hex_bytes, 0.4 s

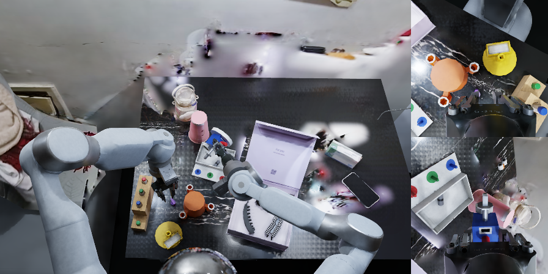R 62 1201 640, -24 55 80, -59 -74 33, 48. L -118 1242 438, 6 97 -22, -88 -5 -47, 27. Camera 1344, 1 87 49, 100 -1 0

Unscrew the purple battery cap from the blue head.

8757BA7C980C9C1B17F34800800800800800800BA5
